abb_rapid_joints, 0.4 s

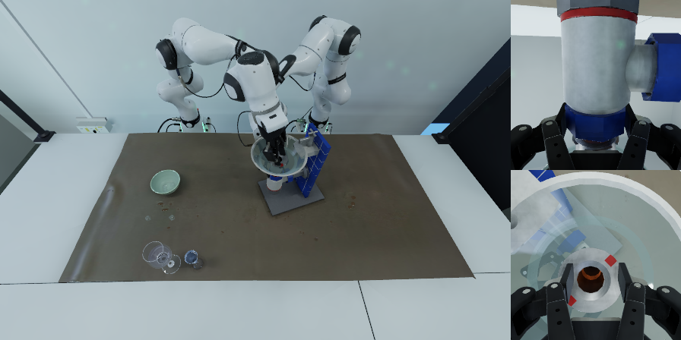R joints 32 21 6 -74 6 115 -27, 578 75 309, 17 32 -93, 90 -44 2, 50. L joints -53 8 0 -126 106 116 42, 577 72 207, 97 22 -14, -23 97 -1, 63. Camera 1044 -33 878, -59 3 -81, 2 100 2
T_ROB_R: MoveAbsJ [31.7,21.2,6.0,-74.0,5.7,115.3,-26.8], vmax, fine, tool0;
T_ROB_R: g_MoveTo 50.1;
T_ROB_L: MoveAbsJ [-52.6,8.1,0.1,-126.0,106.2,116.2,42.5], vmax, fine, tool0;
T_ROB_L: g_MoveTo 63.1;

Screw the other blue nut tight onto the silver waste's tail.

T_ROB_R: MoveAbsJ [31.5,20.7,6.1,-78.1,6.3,117.2,-27.2], vmax, fine, tool0;
T_ROB_R: g_MoveTo 50.2;
T_ROB_L: MoveAbsJ [-52.6,5.3,0.2,-124.9,103.9,116.9,47.0], vmax, fine, tool0;
T_ROB_L: g_MoveTo 22.9;
